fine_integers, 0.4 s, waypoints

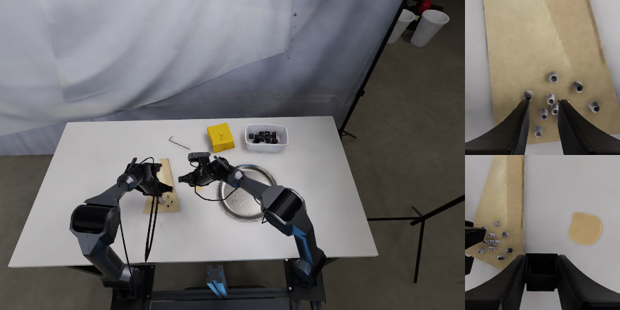R 335 85 127, 23 46 -86, 23 -88 -41, 26. L 325 248 53, 7 -1 -100, -16 -99 0, 23. Camera -117 -44 1026, 53 -3 -85, -6 -100 0
33470,8498,12656,-26437,-2342,-3919,2580,32456,24778,5263,31212,-2491,1051,2298

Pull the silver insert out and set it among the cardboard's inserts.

34696,12254,11951,-25866,-5467,-5913,0,27672,27731,9835,30881,-1139,4631,3044
